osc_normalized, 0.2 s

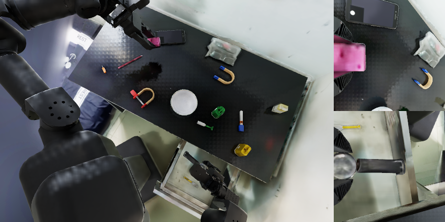R 329 -144 -56, 1 32 -95, 92 36 13, 43. L 400 453 128, 46 -40 -79, -43 -88 20, 47. Camera 228 19 808, 11 19 -98, 87 -49 0

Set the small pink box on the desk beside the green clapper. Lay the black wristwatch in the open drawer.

[0.026, 0.013, -0.235, 0.000, 0.000, 0.000, 1.00, -0.059, -0.324, 0.070, -0.087, -0.046, -0.121, 0.94]
